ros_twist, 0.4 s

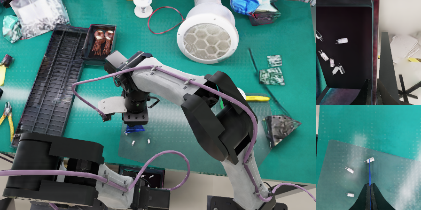R 214 100 56, -24 15 -96, 95 23 -20, 0. L 22 77 -52, 12 3 -99, -99 0 -12, 4. Camera -69 -7 840, 41 4 -91, 10 -99 0

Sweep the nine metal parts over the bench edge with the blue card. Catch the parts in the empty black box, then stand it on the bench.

right_twist: {linear: {x: 0.003, y: 0.002, z: -0.024}, angular: {x: 0.00, y: 0.00, z: -0.01}}
right_gripper: {position: 0.000}
left_twist: {linear: {x: 0.000, y: 0.022, z: 0.000}, angular: {x: 0.00, y: 0.00, z: 0.00}}
left_gripper: {position: 0.000}
